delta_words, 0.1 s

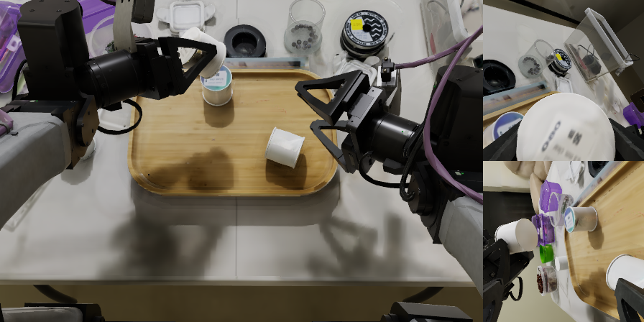R 90 549 290, -75 35 55, 32 93 -16, 80. L -61 528 363, 79 32 53, 58 -66 -47, 52. Camera 704, 0 93 37, 100 0 0

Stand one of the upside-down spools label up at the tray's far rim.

R down 7 near 6 tipnear 21 cw 7 tipleft 7 open 1 L left 23 down 15 away 4 tipaway 8 cw 2 tipleft 18 close 14
